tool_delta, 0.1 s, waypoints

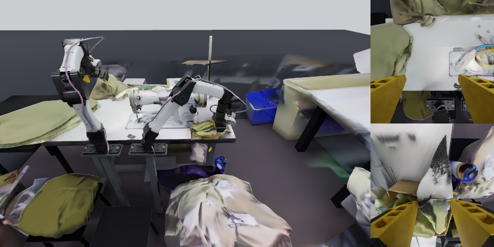R 197 656 804, -6 100 -2, 11 -1 -99, 57. L -520 404 942, -2 89 45, 100 1 2, 94. Camera 712, 0 61 79, 100 0 0

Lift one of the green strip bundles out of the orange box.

R492499493501496498499
